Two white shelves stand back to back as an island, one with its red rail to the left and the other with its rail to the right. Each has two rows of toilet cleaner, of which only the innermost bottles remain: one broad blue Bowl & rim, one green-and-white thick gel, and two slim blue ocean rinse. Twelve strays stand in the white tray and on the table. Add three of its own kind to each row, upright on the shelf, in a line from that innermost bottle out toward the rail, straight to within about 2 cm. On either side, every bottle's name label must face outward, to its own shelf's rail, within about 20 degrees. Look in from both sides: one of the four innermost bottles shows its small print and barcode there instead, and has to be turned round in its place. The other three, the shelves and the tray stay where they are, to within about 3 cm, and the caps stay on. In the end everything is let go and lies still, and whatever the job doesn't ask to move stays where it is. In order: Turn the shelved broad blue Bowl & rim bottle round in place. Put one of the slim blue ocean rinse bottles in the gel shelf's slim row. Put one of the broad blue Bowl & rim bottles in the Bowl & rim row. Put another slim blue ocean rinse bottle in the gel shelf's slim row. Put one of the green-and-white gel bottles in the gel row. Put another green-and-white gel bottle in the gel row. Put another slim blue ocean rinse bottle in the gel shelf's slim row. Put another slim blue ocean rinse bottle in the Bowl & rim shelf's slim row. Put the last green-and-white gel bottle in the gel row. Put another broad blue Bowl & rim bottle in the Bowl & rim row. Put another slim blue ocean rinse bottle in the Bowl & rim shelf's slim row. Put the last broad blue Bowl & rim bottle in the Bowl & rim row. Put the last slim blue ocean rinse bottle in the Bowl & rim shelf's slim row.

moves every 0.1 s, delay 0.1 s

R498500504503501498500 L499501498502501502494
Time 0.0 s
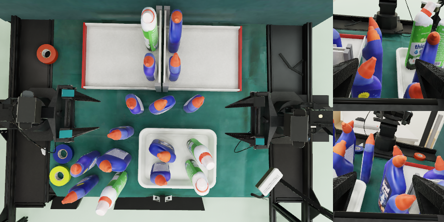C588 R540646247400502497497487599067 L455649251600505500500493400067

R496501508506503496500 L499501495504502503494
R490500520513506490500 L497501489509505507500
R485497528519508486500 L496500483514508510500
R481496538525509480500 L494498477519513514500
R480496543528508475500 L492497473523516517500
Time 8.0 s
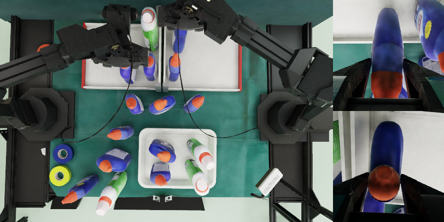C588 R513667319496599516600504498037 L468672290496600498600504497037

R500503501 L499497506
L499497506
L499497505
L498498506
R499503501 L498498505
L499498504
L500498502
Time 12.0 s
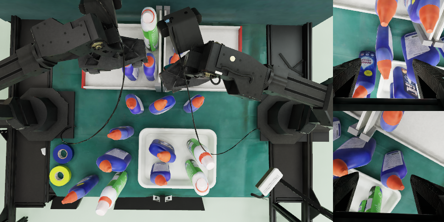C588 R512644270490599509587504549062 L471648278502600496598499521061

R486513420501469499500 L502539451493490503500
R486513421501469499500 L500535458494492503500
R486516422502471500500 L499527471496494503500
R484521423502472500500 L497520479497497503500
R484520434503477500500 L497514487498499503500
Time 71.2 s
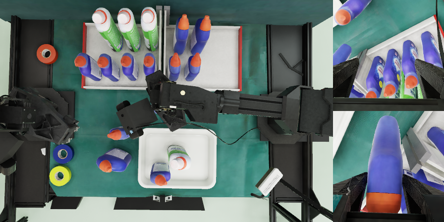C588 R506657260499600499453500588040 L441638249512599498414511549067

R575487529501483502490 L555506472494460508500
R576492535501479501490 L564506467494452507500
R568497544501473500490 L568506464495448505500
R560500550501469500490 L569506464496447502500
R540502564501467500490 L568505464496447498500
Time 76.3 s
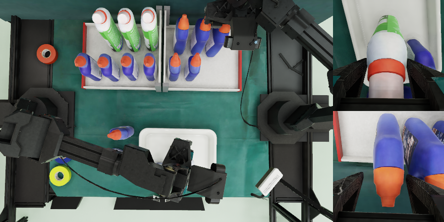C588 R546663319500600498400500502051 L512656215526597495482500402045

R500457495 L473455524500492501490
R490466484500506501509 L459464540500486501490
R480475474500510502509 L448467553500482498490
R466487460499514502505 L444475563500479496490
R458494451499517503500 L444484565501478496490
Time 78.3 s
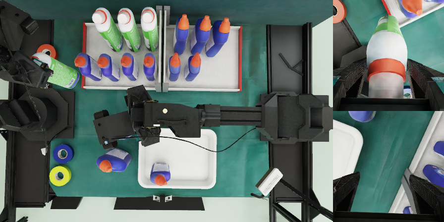C588 R479662248476597499476495597060 L417645285507598519590502457045

R470506465495516508500 L527505585503479499490
R479504476497511506500 L539512576502480499490
R486501483498507505500 L543517568501479499490
R492499491499503504500 L535519551501482499490
R496497495499501503500 L526519537500487500490
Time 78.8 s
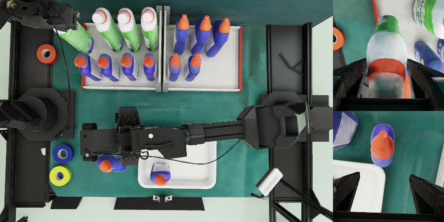C588 R469665237468595499497500600060 L430650315502598522599501488045

R498497497 L513514521500492501490
R499498496 L505511510500495501490
R499498497 L502505506
R499498497 L501504505
R499499497 L500504504
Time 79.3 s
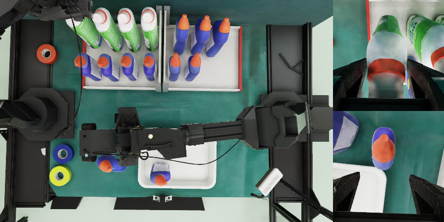C588 R468665236467594498497501600060 L434655320500598521600500499045

R500498498 L500504504
R500499498 L500503504
L500503504
L500502503
L500501502
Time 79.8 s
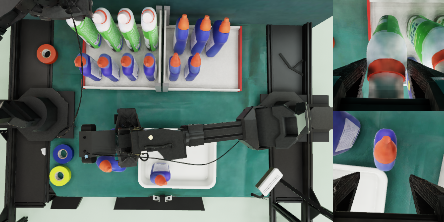C588 R468665236466594498497501600060 L434655321499598521600502499045

L500501502
hold
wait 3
R497510500500500499500 L501505500
R493521500 L501511500
R487538500501501497500 L500517499499500501490
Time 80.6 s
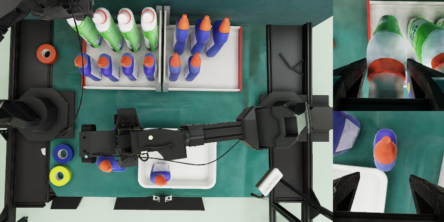C588 R467666236466594498497501600060 L434657322499598522600501499045

R484552500501501496500 L500522499
R486548499501500496500 L500521498
R487536500 L499519498
R491522500500500499460 L499514497
R494511500500500500460 L499510497
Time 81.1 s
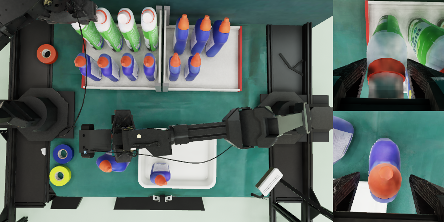C588 R463682236470596499498500600053 L434663322498598522600502500045

R496506500500500500460 L499508496498500501514
R497504501500500500462 L500507496498501501514
R498504501500500500462 L500506496498501501511
R498505501500500500462 L500505496
R498503501 L500500495
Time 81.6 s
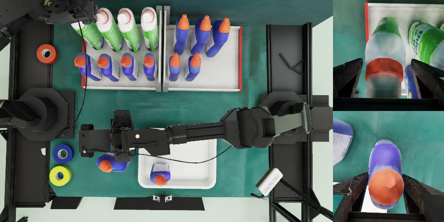C588 R462683235470595499498500600038 L434663322498597523600502500057

R499502501 L501495495
R500500500 L501483493
R500499500 L502473491
R498475501500500505490 L501463488
R497452501499500510490 L501454486
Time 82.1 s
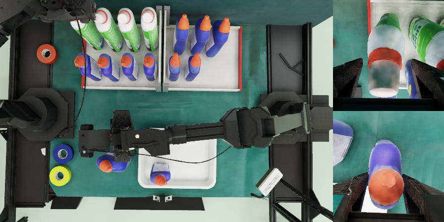C588 R462683235470595499498500600038 L434656320497598521600503500057

R499446503499501511490 L501454477500504499506
R502441504500501511490 L502458469500508500506
R515439512500507507490 L506472452499519502500
R527441521500512503490 L510483439497528504500
R549451532499522500490 L514496428496536505500
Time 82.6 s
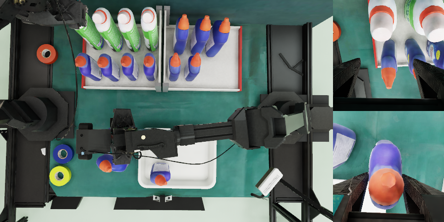C588 R464670237464593501502500600038 L436640308499598521599504486063

R565463541499530497490 L514507423494540507500
R575476546499536499490 L514514422493542508500
R579488545500538500490 L514518422493543508500
R580495541501538501490 L513519422493544508500
R580497539501538500490 L513520422493545508500
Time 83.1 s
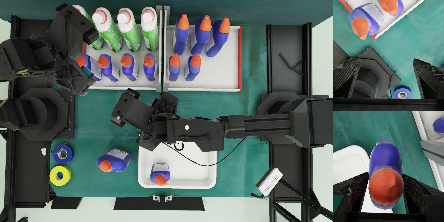C588 R496661253474595516556501583038 L444642273504599513567507426063

R581498539501538499490 L512520422493545508500
R582499541502539499490 L512521422494544508500
R582500545502539498490 L512523422495542508500
R581503548502539496490 L512524423496541508500
R563514554501536495490 L512522425497539506500
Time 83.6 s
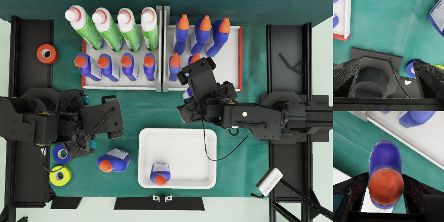C588 R527661267487595527591501541038 L450648243502600504512504401063

R546525559501532495490 L513519427497537504500
R525534555501524497490 L511515437498530502500
R511538549501518498490 L509514447499524502500
R506527532501511499490 L506510464499516501500
R508514518501507499490 L504507476499511501500
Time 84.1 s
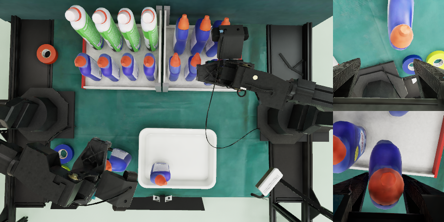C588 R540670288500595530600500502038 L455655216499600502465502406063

R507507509501503499490 L501504487499506501500
R506505505 L500503493499503501500
R506504504 L499502496
R506504504 L499501496
R506503504 L498501496
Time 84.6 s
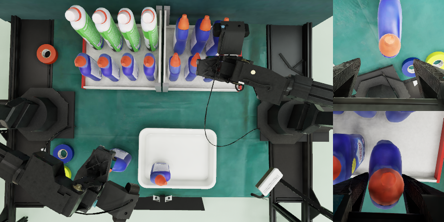C588 R541672290500595530600501499038 L456656212500600502460501408063

R506503504 L498501496
R504502503 L498501498
R503501502
R502501501
hold
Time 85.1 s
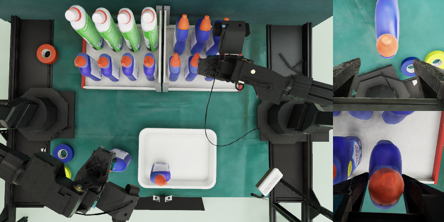C588 R542673291501595531600499498038 L455656211499600501458500409063

hold
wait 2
R500507500 L500514500501500501500
R501515500499501499490 L500528500501499502500
R501519500 L499545501502499502500
R501520500 L498555502502498502500
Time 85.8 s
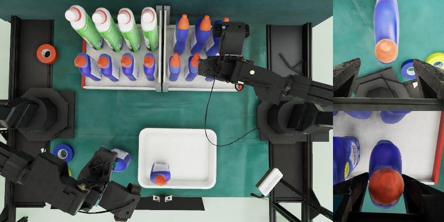C588 R543675291502595530600499497038 L456661211498600501458500409063

R500516500 L498550502501498502500
R500513500499499498490 L497542501
R500508500500500498514 L497526502501498501460
R500505500500500498512 L497516503501498501460
R500503500500500498509 L497509503501498501460
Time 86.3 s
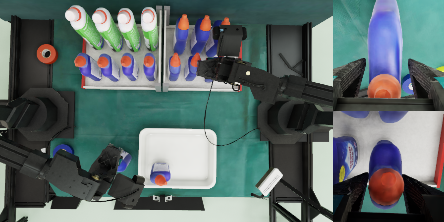C588 R543679292502595531600499497048 L456677211498600502459501409041

R499502499 L496507502501498501461
R498502499 L496507502501499501461
R497502499 L496507502501499501461
R496502499 L497505502
R496502499 L496504502
